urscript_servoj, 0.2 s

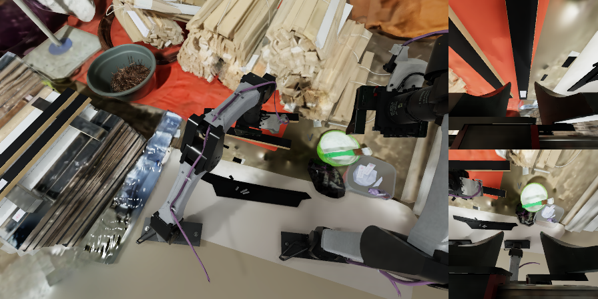R joints -11 87 111 -88 -5 -10, 276 -288 316, 45 -1 -89, -1 -100 0, 87. L joints -31 143 132 -80 0 69, 413 26 59, -2 1 -100, -98 17 2, 55. Camera 8 20 749, 40 9 -91, 10 -99 -5
servoj([-0.2001, 1.5186, 1.9410, -1.5371, -0.0871, -0.1712]) # right
rq_move(0) # right
servoj([-0.5446, 2.4974, 2.3040, -1.3999, 0.0018, 1.1971]) # left
rq_move(93) # left

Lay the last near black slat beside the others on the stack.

servoj([-0.5450, 2.4734, 2.2380, -1.3544, 0.0014, 1.1963]) # left
rq_move(91) # left
